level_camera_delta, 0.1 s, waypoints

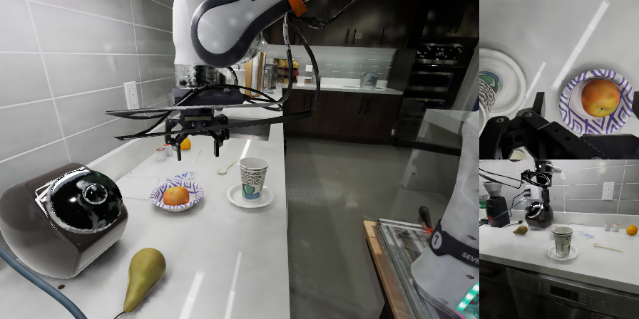R -94 239 547, -1 100 -1, -93 -1 -36, 89. Camera 422, 1 40 92, 100 -4 0

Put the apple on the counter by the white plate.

R461529525501516500500
